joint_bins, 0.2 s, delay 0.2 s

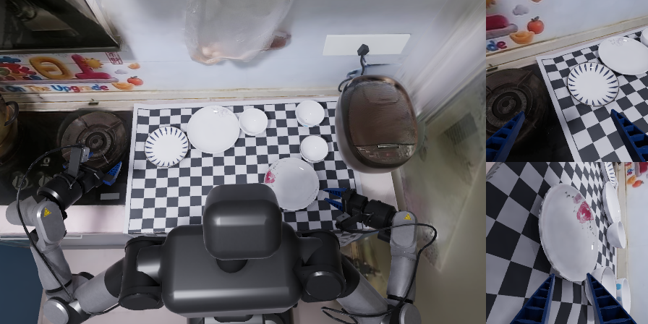R joints 36 -45 -37 -111 64 -75 -61, 233 -333 86, 50 68 -53, 58 20 79, 38. L joints 16 52 55 -121 -85 -77 -67, 345 413 231, 76 -32 -57, -37 -93 1, 101. Camera -46 -37 1206, 35 0 -94, -4 -100 -1

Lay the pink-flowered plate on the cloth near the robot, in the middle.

135 107 134 122 134 139 103 69 128 128 128 128 128 128 128 255
